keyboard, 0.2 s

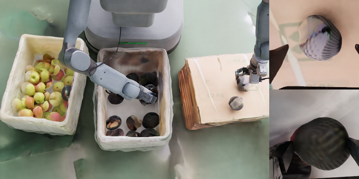R 134 1849 630, 42 89 19, -45 39 -81, 78. L 613 1666 659, 0 99 -11, -100 0 4, 100. Camera 1924, 2 94 34, 100 -2 0

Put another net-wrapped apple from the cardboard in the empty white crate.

R> f3 x6 L> f4 s1
